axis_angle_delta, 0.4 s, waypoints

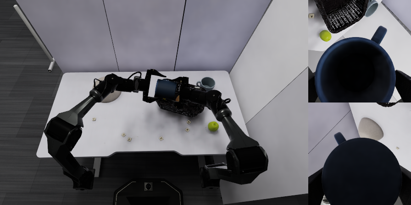R 343 -114 278, 53 72 -45, -76 17 -63, 86. L 353 -68 288, 15 -90 -40, 75 -16 64, 99. Camera -142 -29 946, 53 -1 -85, -1 -100 0

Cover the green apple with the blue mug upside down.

right position: -1.9 -7.2 -2.5; rotation: -0.96 -0.08 0.28 21.8; gripper: 4.5
left position: 5.1 11.3 -3.9; rotation: 0.96 -0.29 -0.01 23.0; gripper: 10.0
